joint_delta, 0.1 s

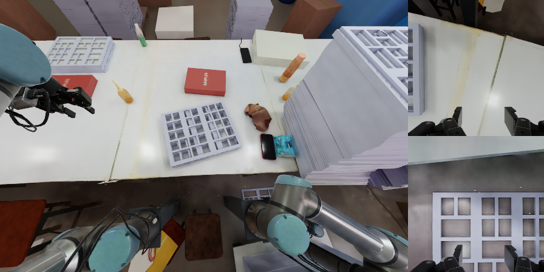R joints -34 7 93 -189 -90 -124, -149 -735 201, -1 0 -100, 0 100 0, 59. L joints 92 -96 97 -91 -90 -11, 441 428 1046, -1 0 -100, -23 97 1, 60. Camera 167 7 1436, 38 -5 -92, -6 -100 3

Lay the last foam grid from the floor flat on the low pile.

R498633426438503495501 L500500500500500500499
